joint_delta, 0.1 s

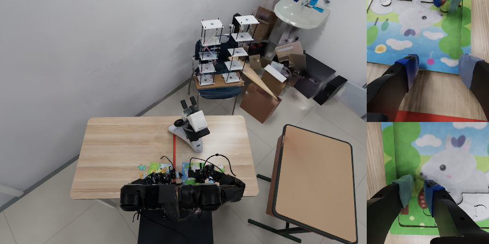R joints 22 48 -66 81 12 37 -12, 190 -134 14, 1 36 -93, 100 -2 0, 12. L joints -22 -18 69 49 -1 -24 -27, 191 -51 16, 10 -88 -47, -99 -12 0, 40. Camera -155 -47 1329, 51 -1 -86, 0 -100 1

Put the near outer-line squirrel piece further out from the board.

R528510459508528482489492 L504491510490512502531499
